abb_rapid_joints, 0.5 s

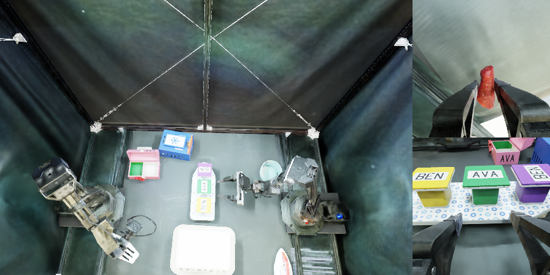R joints -27 22 62 -26 -75 3, 90 -78 62, 1 98 -20, 100 -1 -1, 58. L joints -49 -11 48 -1 53 -108, -187 321 58, 0 1 -100, -52 -85 -1, 18. Camera -220 6 1255, 43 -1 -90, 2 -100 2
T_ROB_R: MoveAbsJ [-27.5,22.3,62.4,-26.5,-74.7,2.8], vmax, fine, tool0;
T_ROB_R: g_MoveTo 58.3;
T_ROB_L: MoveAbsJ [-49.0,-11.1,48.2,-0.5,52.9,-108.1], vmax, fine, tool0;
T_ROB_L: g_MoveTo 17.7;

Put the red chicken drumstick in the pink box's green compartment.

T_ROB_R: g_MoveTo 59.6;
T_ROB_L: MoveAbsJ [-45.8,-19.4,45.8,-0.4,63.5,-108.3], vmax, fine, tool0;
T_ROB_L: g_MoveTo 0.0;
